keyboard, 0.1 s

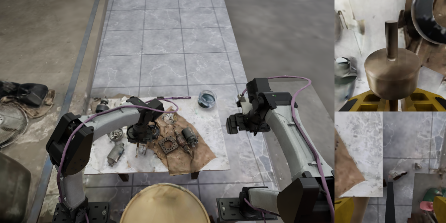R 273 664 377, -1 97 23, 100 -1 7, 81. L -137 780 383, -18 98 3, 98 18 -2, 9. Camera 846, -2 82 57, 100 2 0

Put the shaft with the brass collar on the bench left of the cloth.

L> a6 f4 w3 q1 x9
